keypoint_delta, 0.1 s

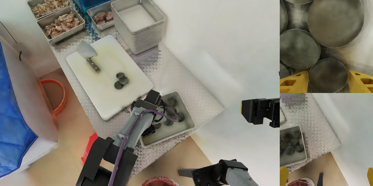R 336 392 163, -1 76 65, 100 -5 7, 93. L 20 732 178, 2 100 1, 45 0 -89, 44. Camera 750, 0 90 44, 100 0 0

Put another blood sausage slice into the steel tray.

R500500500500500500500501499 L501499500506501490493499515
